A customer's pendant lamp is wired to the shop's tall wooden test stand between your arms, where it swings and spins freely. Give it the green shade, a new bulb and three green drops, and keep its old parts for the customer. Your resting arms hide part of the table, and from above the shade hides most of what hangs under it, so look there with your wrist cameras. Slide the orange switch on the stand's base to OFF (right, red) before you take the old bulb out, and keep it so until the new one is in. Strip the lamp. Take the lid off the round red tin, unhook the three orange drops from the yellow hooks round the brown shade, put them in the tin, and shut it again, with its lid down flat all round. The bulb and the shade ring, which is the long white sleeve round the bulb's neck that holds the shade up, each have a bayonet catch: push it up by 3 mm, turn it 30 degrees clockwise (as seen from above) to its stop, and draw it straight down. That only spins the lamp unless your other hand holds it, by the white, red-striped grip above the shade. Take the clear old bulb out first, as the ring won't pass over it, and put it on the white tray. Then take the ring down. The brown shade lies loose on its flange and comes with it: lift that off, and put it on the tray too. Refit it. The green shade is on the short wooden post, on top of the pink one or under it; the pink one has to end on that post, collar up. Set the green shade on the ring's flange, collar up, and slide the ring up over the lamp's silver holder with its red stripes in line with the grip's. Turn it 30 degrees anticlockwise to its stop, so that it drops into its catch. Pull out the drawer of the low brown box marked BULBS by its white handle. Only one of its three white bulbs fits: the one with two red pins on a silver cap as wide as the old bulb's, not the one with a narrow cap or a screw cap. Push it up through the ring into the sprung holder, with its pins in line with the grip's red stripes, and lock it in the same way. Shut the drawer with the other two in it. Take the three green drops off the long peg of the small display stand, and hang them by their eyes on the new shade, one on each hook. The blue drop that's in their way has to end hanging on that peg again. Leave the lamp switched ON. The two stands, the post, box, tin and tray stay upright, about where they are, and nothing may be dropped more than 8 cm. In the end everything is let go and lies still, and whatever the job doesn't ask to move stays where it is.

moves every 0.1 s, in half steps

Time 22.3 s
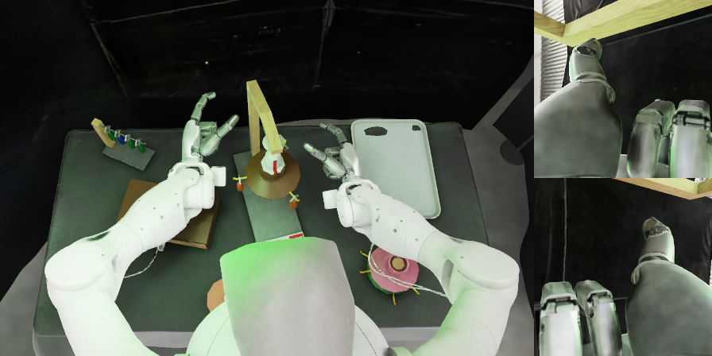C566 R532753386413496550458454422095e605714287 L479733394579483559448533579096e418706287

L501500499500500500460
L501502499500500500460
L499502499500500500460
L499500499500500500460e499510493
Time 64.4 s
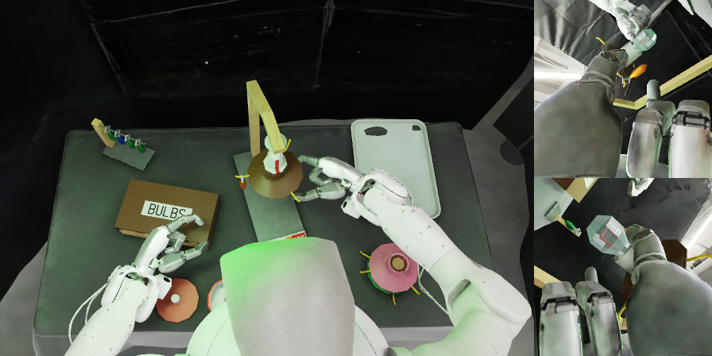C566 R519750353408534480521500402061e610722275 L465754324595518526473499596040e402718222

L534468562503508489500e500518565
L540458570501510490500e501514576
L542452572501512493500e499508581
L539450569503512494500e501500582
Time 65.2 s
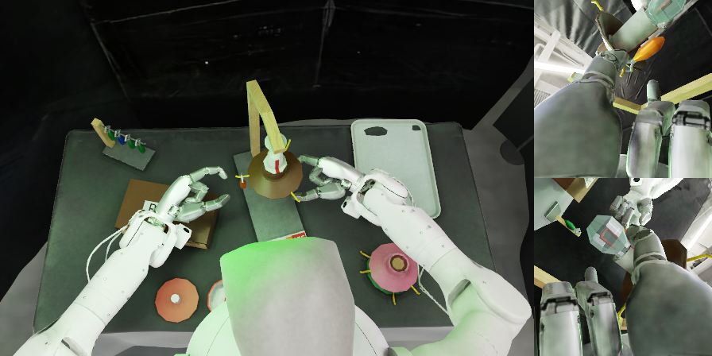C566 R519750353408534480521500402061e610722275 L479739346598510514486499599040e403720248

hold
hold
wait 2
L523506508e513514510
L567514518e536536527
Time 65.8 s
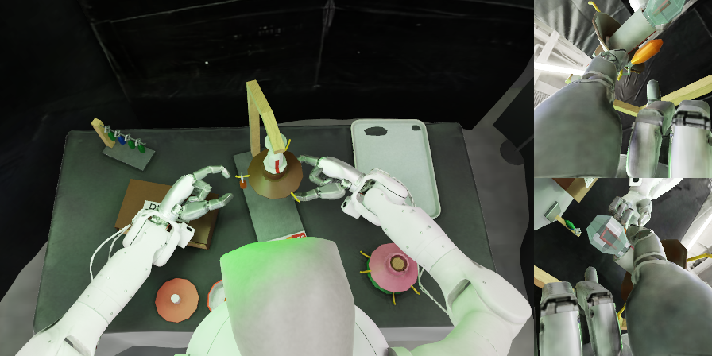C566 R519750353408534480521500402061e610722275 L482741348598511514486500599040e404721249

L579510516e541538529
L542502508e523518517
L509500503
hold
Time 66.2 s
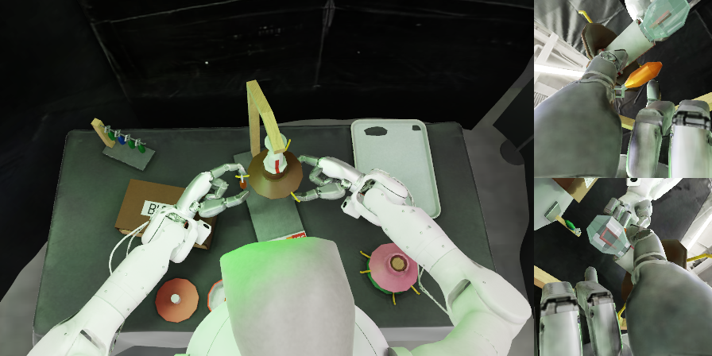C566 R519750353408534480521500402061e610722275 L490741349598510514486499599040e408725252

hold
hold
L500500500501502499466
L500500500501502499466
L501500499500500500490
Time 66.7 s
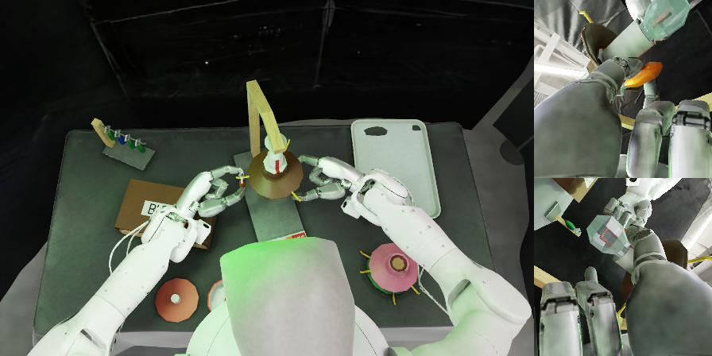C566 R519750353408534480521500402061e610722275 L490741349599510514486499599011e408725252

hold
hold
hold
L492490500
L482482499
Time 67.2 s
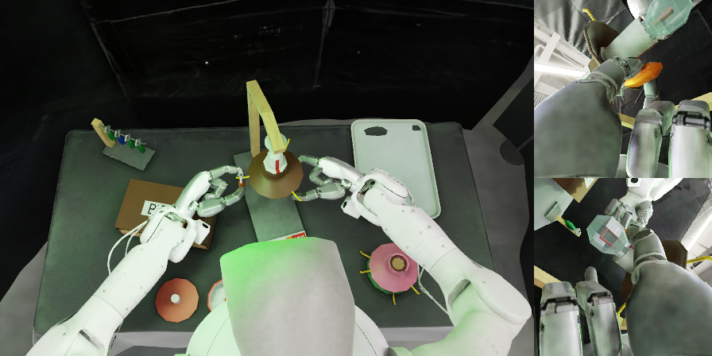C566 R519750353408534480521500402061e610722275 L489740349599510514486499599011e408724252

L473474499
L469470497
L482482499
L494496500
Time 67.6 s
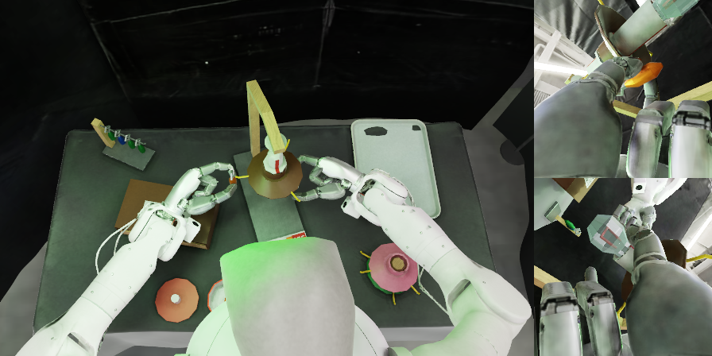C566 R519750353408534480521500402061e610722275 L484736349599510514486499599011e404721250

hold
hold
L501502496e500500497
L507510482500504506500e500502489
L510522465502508513500e500506477
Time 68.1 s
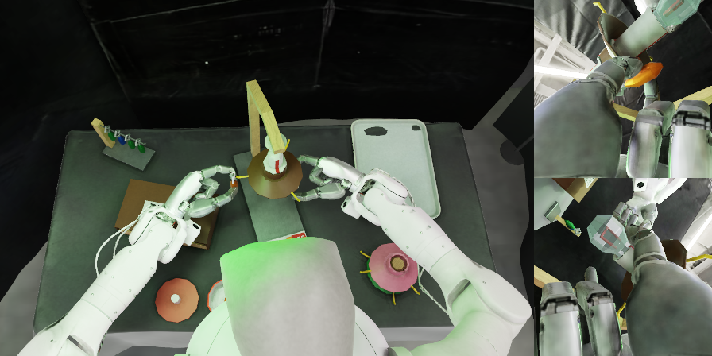C566 R519750353408534480521500402061e610722275 L485737346598513512489498599011e404722248

L511534446503510517500e498506465
L512542433504514521500e498506456
L511550424504516527500e497504449
L508556415504516530500e497500443
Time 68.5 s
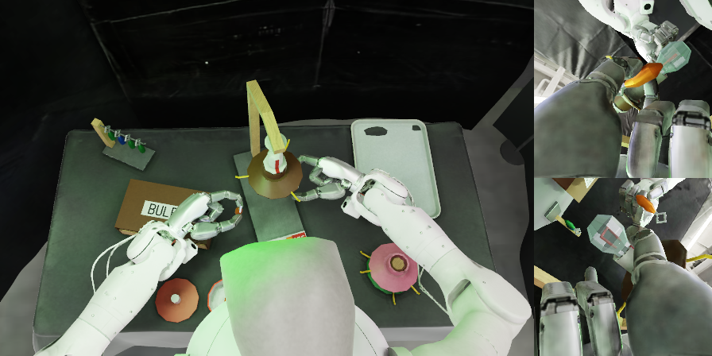C566 R519750353408534480521500402061e610722275 L488747331595530502500493600011e404723239

L502560409504516535500e497496438
L495564408503516540500e497492435
L487564408503516540500e497486435
L481562411503516542500e497482438
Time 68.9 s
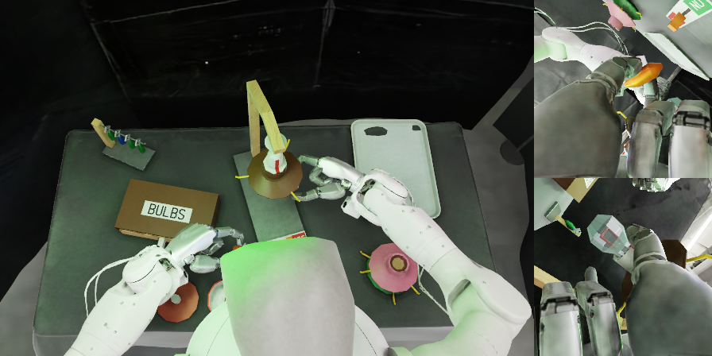C566 R519750353408534480521500402061e610722275 L486760312582557492515492599011e403720225

L475558417503514542500e498478442
L468554427502512541500e498476448
L467546434502512538500e498476453
L466536444502510533500e498476462
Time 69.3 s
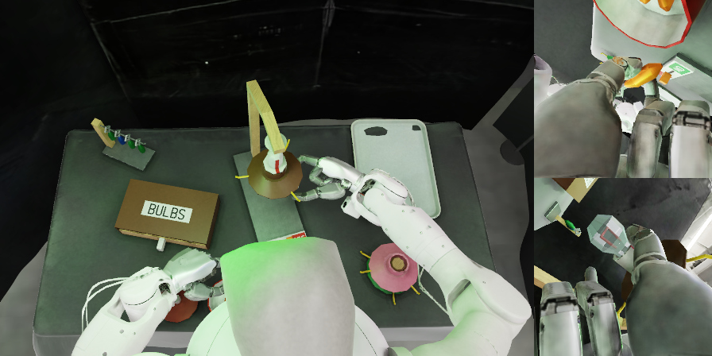C566 R519750353408534480521500402061e610722275 L479770297560579487526496596011e403716215

L469530455500508528500e498478470
L477522469502506521500e498484479
L487510482500504511500e500492489
L496504493e500496494
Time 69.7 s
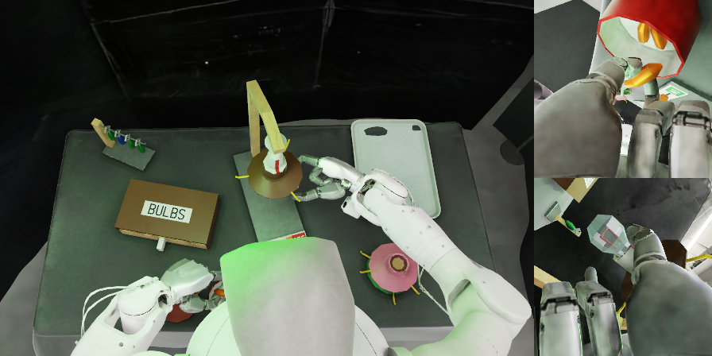C566 R519750353408534480521500402061e610722275 L475774291549586485530499595011e402713211

hold
hold
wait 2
L499514499e503504500
L499542496e510514501
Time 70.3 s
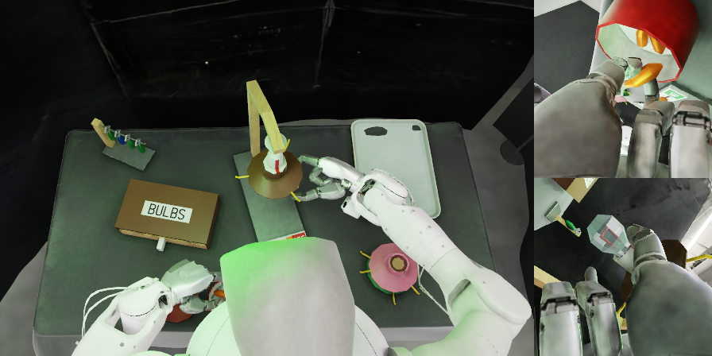C566 R519750353408534480521500402061e610722275 L475777291548586485530500595011e403713211

L501548493e510516501
L503522497e504508501
hold
hold
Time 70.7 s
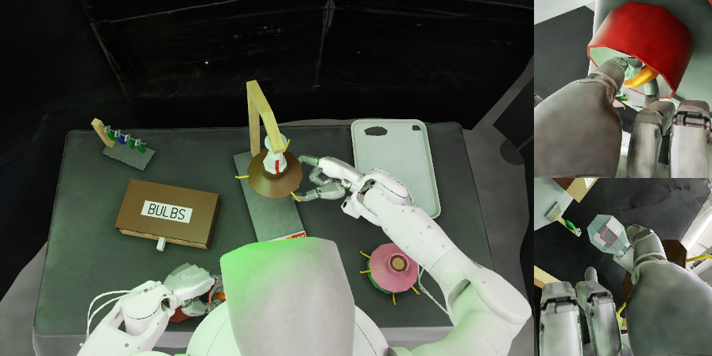C566 R519750353408534480521500402061e610722275 L475781290548586485530499595011e404715211

hold
hold
L500500500500500500517
L500500500500500500517
L500500500500500500510
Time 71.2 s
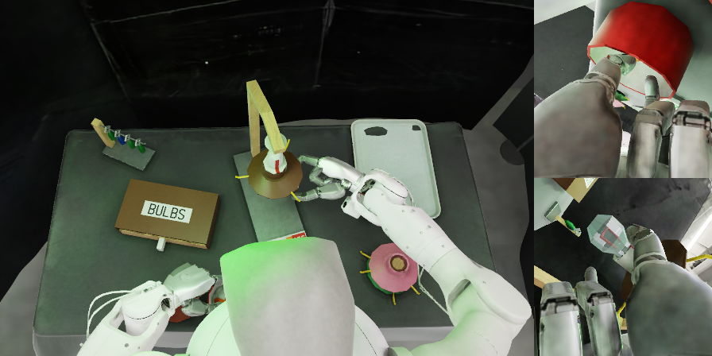C566 R519750353408534480521500402061e610722275 L475781290549586485530499595023e404715211

hold
hold
hold
hold
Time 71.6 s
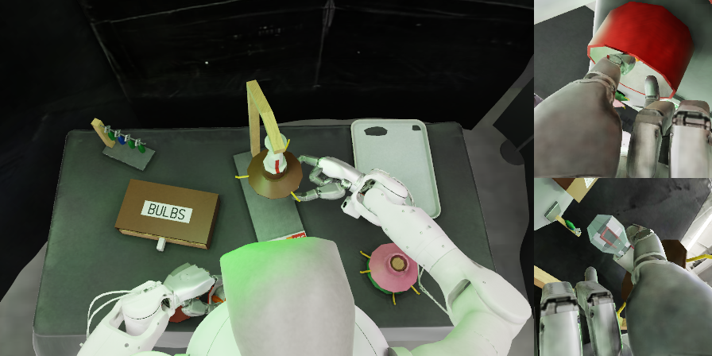C566 R519750353408534480521500402061e610722275 L475781290549586485530499595023e404715211

L500484500
L500466500
L499454499
L499446499e470458507
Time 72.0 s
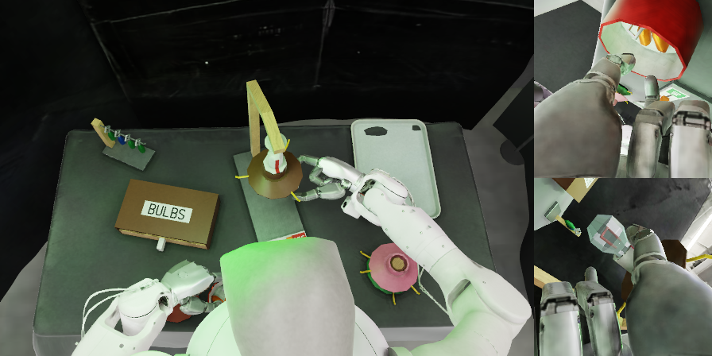C566 R519750353408534480521500402061e610722275 L475773290549586485530499595023e402712210

L499470499e476468510
L499496499
hold
hold
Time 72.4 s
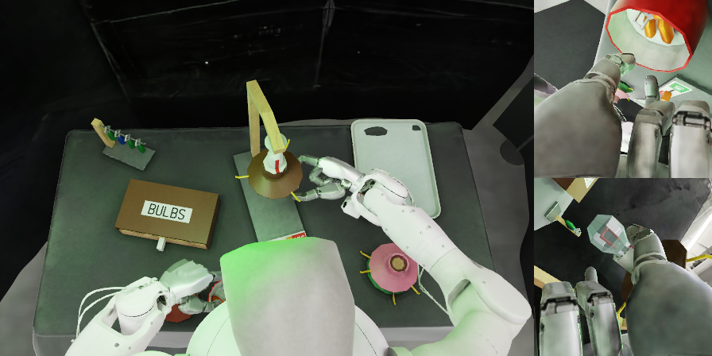C566 R519750353408534480521500402061e610722275 L475771290549586485530499595023e399708212

L497500500500500500523
L496502499500500500523
L499502499500500500512
hold
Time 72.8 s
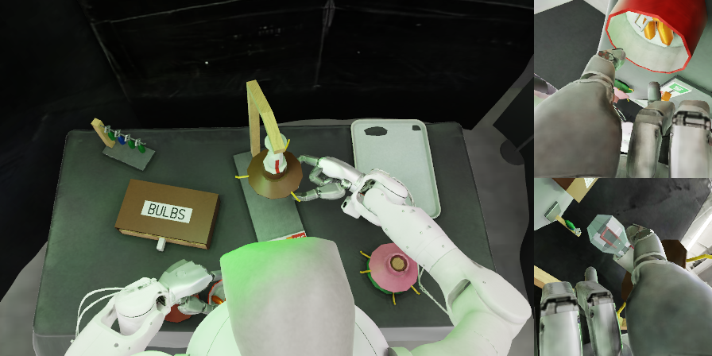C566 R519750353408534480521500402061e610722275 L475771290549586485530499595045e399707212

hold
hold
L465508499496500501500e484474507
L405520499492500503500e459428524
L398516501493500504500e456420533
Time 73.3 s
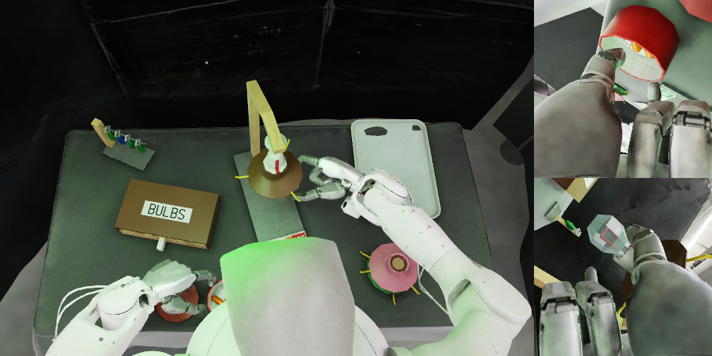C566 R519750353408534480521500402061e610722275 L463773290548586483530503595046e395701214

L450506499e479458519
L493502499
hold
hold
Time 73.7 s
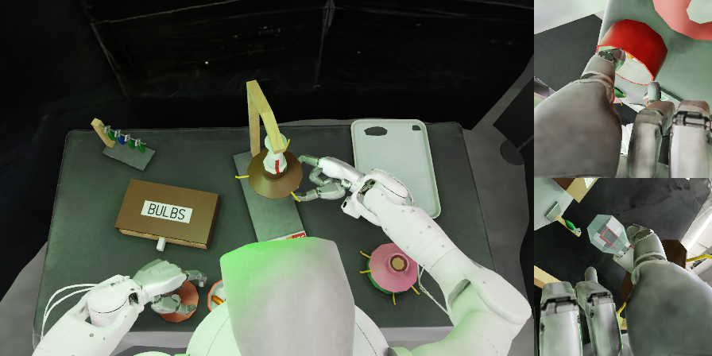C566 R519750353408534480521500402061e610722275 L459774290547586482530504595046e392695217

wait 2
L479506499503506503500e493484510
L436514499507518507500e478452537
L411516502513530510500e474434561
L429510503510528510500e479448555
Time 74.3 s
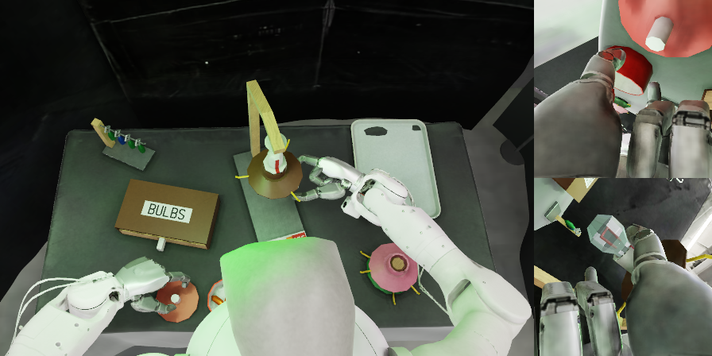C566 R519750353408534480521500402061e610722275 L446776291540590481543500590046e389688224

L472502500504512504500e492478526
L494500500
hold
hold
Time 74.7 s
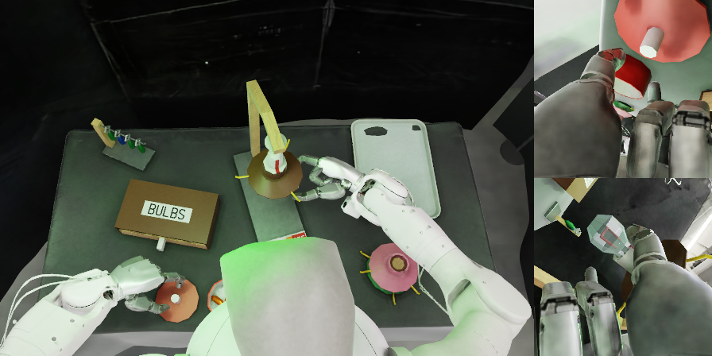C566 R519750353408534480521500402061e610722275 L444776291538590481546499589046e388685227

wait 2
L500504500e500500503
L499510499e500506503
L499520499e501514501
L501526499500498500500e501520504
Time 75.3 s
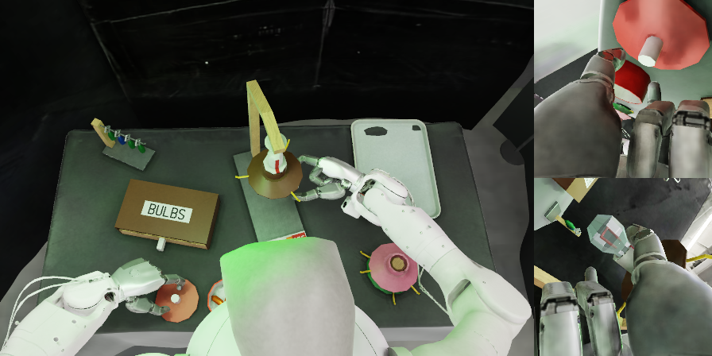C566 R519750353408534480521500402061e610722275 L444780290538590481546500589046e388687227

L504528501e503522506
L506530500e503524508
L507528501e503522508
L507522501500502500500e503518508
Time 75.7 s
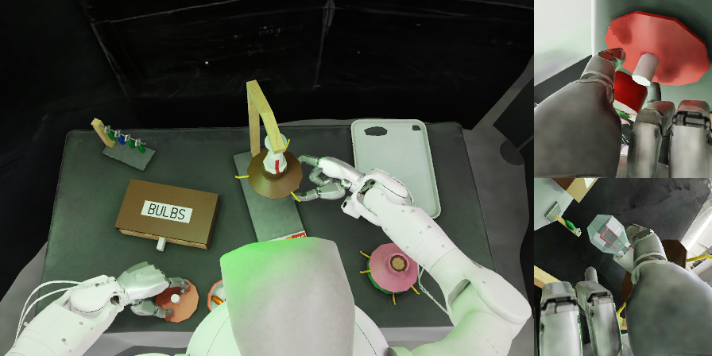C566 R519750353408534480521500402061e610722275 L445786289538590481546500589046e389691229

L504512501e501510507
L501504501e500504503
hold
hold
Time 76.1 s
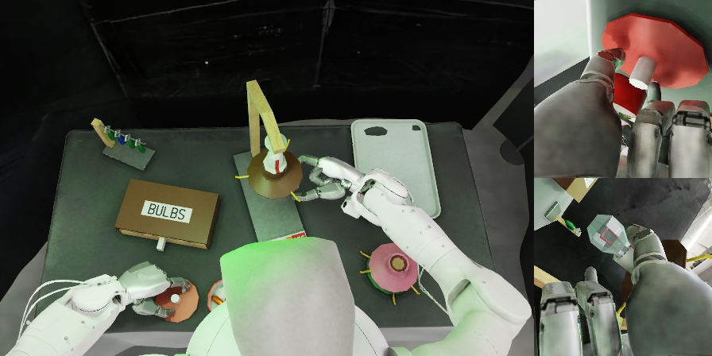C566 R519750353408534480521500402061e610722275 L445787290538590481546500589046e389692230

hold
hold
L501500499500500500462
L500500500500500500462
L500500500500500500487
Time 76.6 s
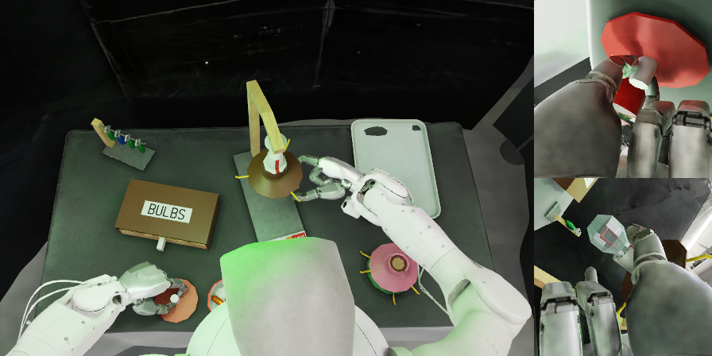C566 R519750353408534480521500402061e610722275 L445787290538590481546500589017e389692230

L500500500500500500495
L500500500500500500495
L500500500500500500495
L500486500500500500504
L500472500
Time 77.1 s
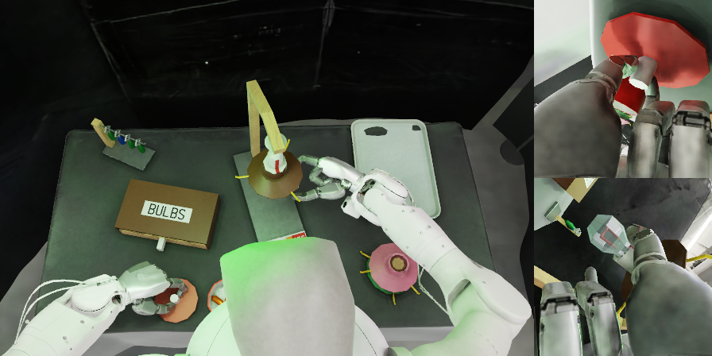C566 R519750353408534480521500402061e610722275 L446785290538590481546500589017e388688232

L500462500
L499456499
L499450499
L499446499
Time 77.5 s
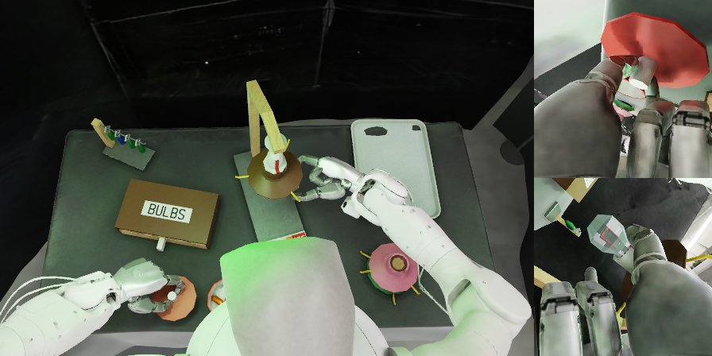C566 R519750353408534480521500402061e610722275 L446775289539590481546499589017e387672243

L496470499
L496492501
hold
hold
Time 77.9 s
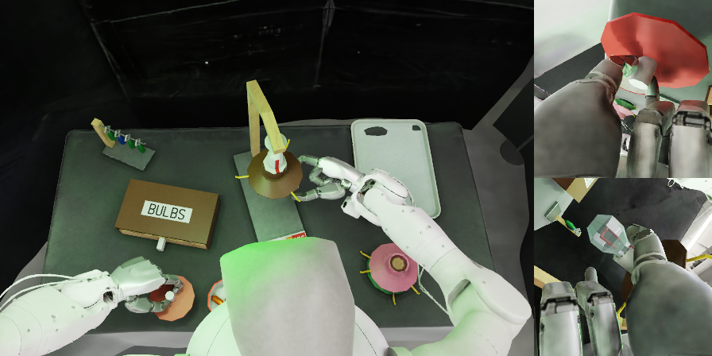C566 R519750353408534480521500402061e610722275 L445773289538590480546500589017e388666246

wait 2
L506500500e497510489
L525500494501504496500e491534463
L554498494503510489500e490562448
L578494498504514484500e494582452
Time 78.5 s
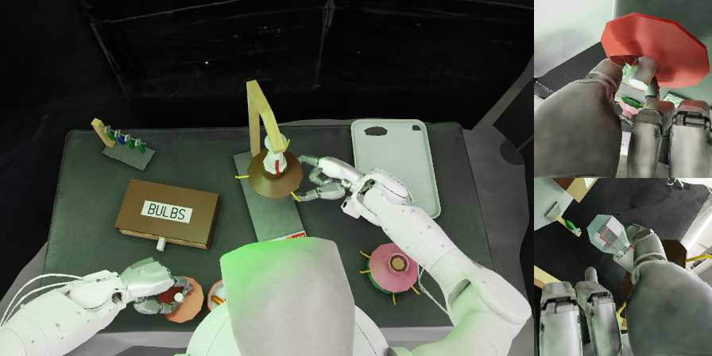C566 R519750353408534480521500402061e610722275 L453773288541589479551497586017e387674240

L583492501506516486500e500582466
L564490507506512491500e503558483
L528494505501504496500e501524496
L506500503
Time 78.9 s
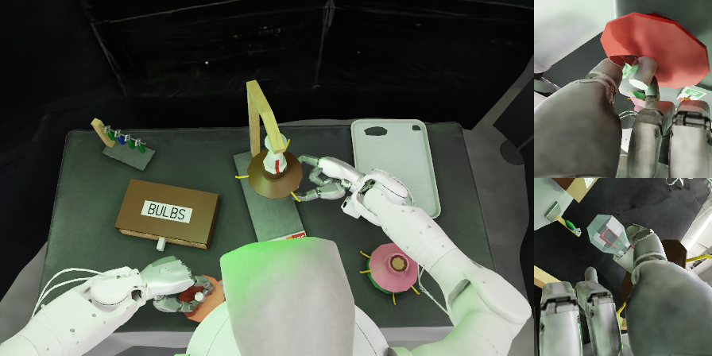C566 R519750353408534480521500402061e610722275 L463772288545587478556492583017e387684236

L500500500
hold
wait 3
L507500499500504500500e500508500
L525502497499510501500e503526500
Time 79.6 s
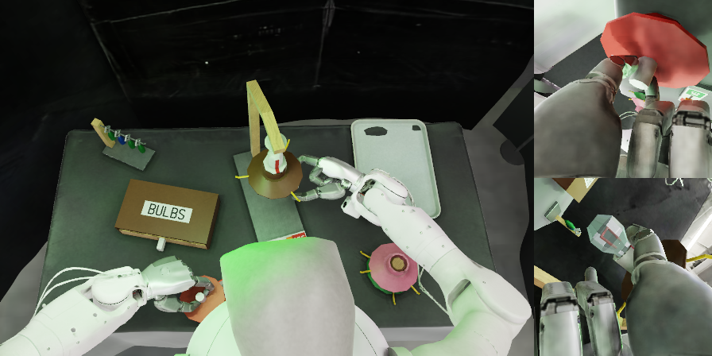C566 R519750353408534480521500402061e610722275 L464772288544587477558493581017e388686237

L548500497499516504500e507544504
L562496500500522508500e511556514
L565494502501526510500e514558525
L557492505504522507500e514548531
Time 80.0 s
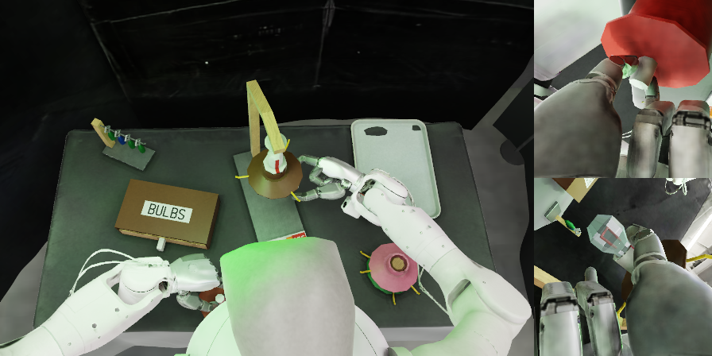C566 R519750353408534480521500402061e610722275 L477772287534589470571497571017e390696239

L538492507504514504500e511530523
L516496504501506501500e504512510
hold
hold
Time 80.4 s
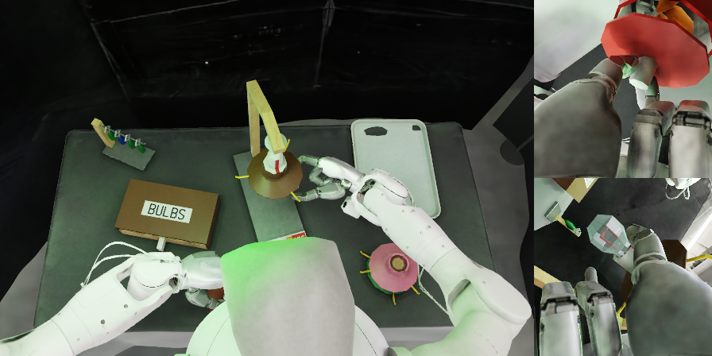C566 R519750353408534480521500402061e610722275 L480771288531590469574497568017e391700242

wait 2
L499510501e501506501
L499530501e507518501
L500534500e509522503
L501518499e504512501
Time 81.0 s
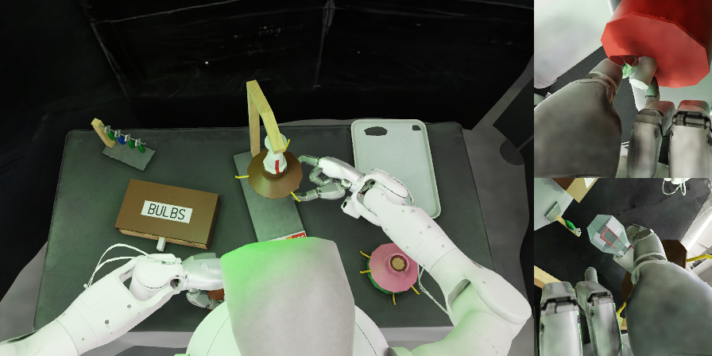C566 R519750353408534480521500402061e610722275 L480776288531590469574497568017e392702242

L500504500
hold
hold
hold
L500502500501500501534
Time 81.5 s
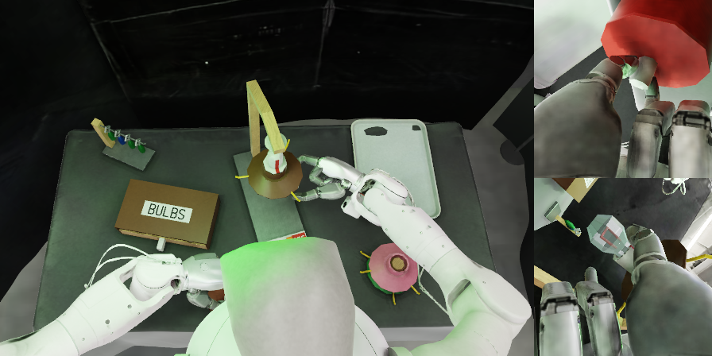C566 R519750353408534480521500402061e610722275 L480776288531590470574497567023e392702242

L500502500501500501534
L500500500500500500519
hold
hold
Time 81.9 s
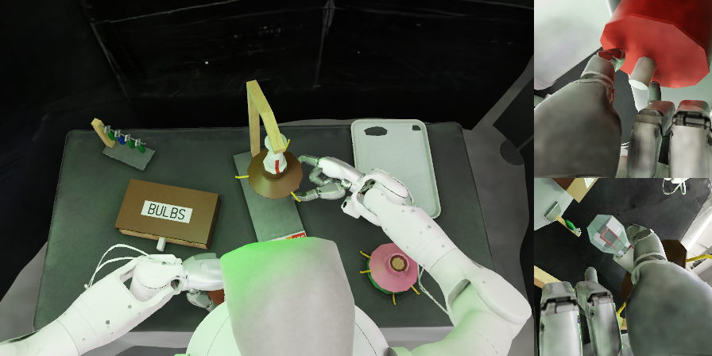C566 R519750353408534480521500402061e610722275 L480776288531590470574497567046e392702242

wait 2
L499482501
L496466504
L493454507
L493446507
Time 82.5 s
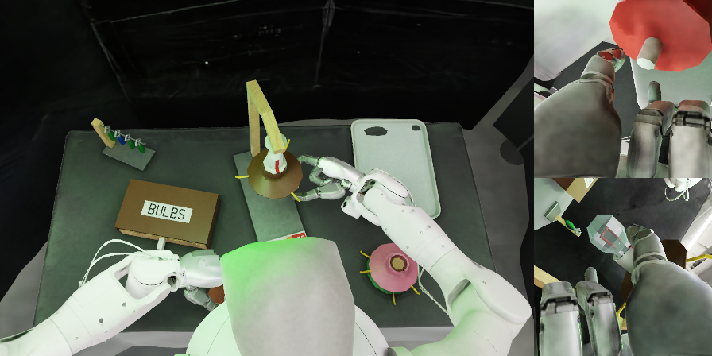C566 R519750353408534480521500402061e610722275 L479768289531590470574497567046e390698242

L496468504
L496492501
hold
hold
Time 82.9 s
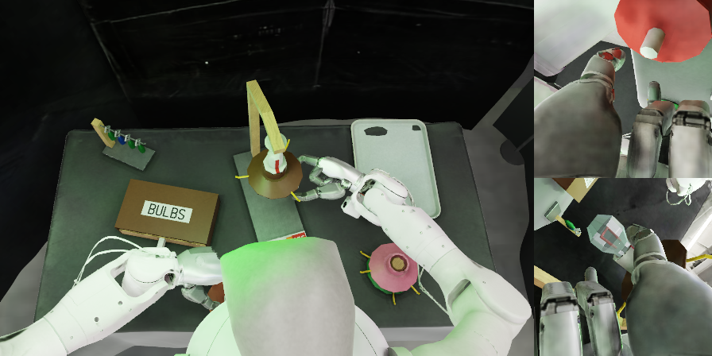C566 R519750353408534480521500402061e610722275 L478766289531590470574497567046e390696242

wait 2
L504494507499498499500e500502503
L513480524500492494500e501500507
L520462545501482487500e500498511
L526444565500474483500e500494517
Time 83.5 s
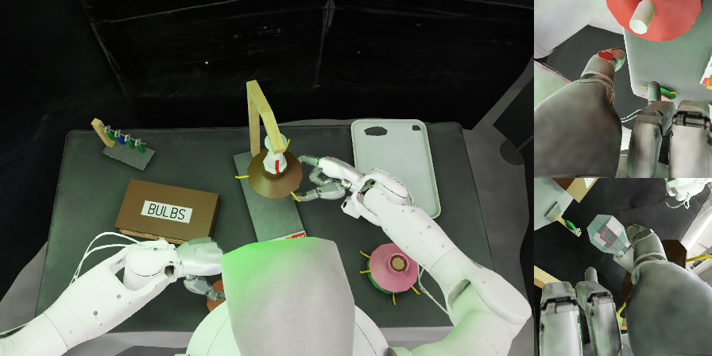C566 R519750353408534480521500402061e610722275 L482760296540587473566493574046e390695244

L526432576497470480500e502494521
L525422586497468477500e502492524
L523418585496468476500e502490524
L518416579494468477500e500488523
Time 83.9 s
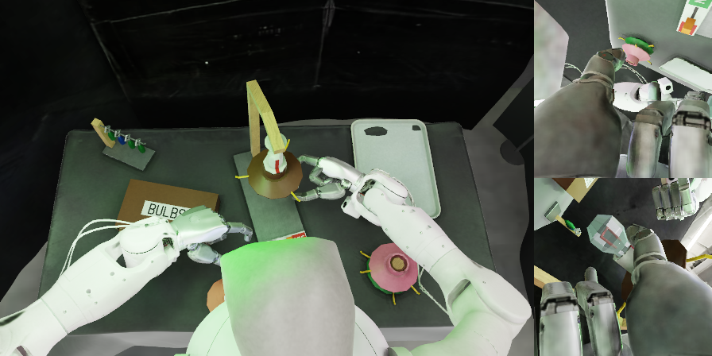C566 R519750353408534480521500402061e610722275 L487743313560578482545486588046e390693248

L512422571494472480500e500488520
L507434558494476483500e502488518
L505450544493482487500e500490514
L503470525496490493500e500496508
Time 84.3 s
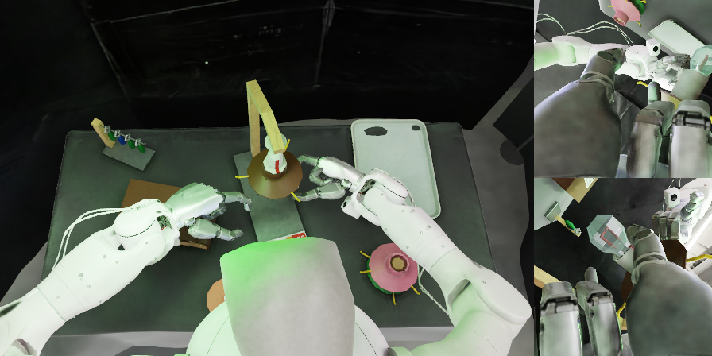C566 R519750353408534480521500402061e610722275 L489730324571569488529487595046e390691251

L501490510e501500504
hold
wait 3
L503492508500496497500e501500504
L512472528497488489500e503502511
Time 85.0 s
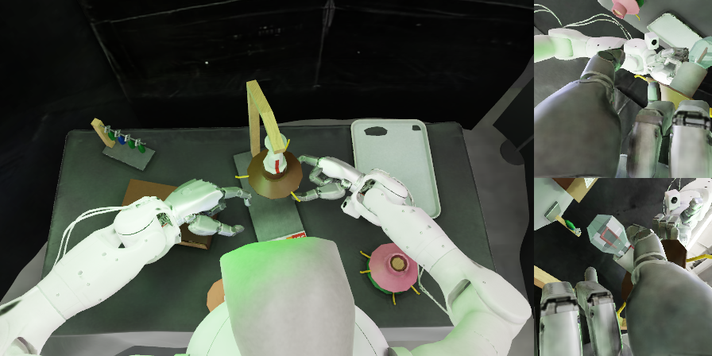C566 R519750353408534480521500402061e610722275 L489728327574567490525487596046e390691253

L520450551493476482500e507502524
L526434565487466476500e510500532
L526428571483462472500e510496538
L522434566477464472500e513492541
